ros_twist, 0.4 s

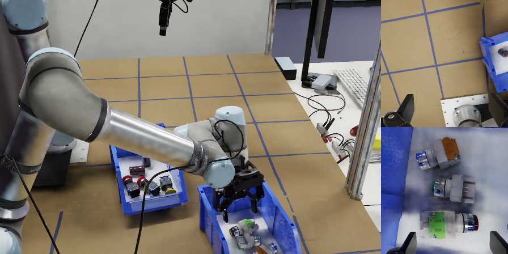R 606 -161 82, 11 -25 -96, -96 -29 -3, 88. L 423 408 435, -11 4 -99, -15 -99 -2, 88. Camera 374 -1120 990, 8 85 -53, 100 -9 0

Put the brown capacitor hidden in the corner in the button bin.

right_twist: {linear: {x: -0.032, y: 0.028, z: 0.032}, angular: {x: 0.22, y: 0.66, z: -0.21}}
right_gripper: {position: 0.035}
left_twist: {linear: {x: 0.000, y: 0.000, z: 0.000}, angular: {x: 0.00, y: 0.00, z: 0.00}}
left_gripper: {position: 0.088}
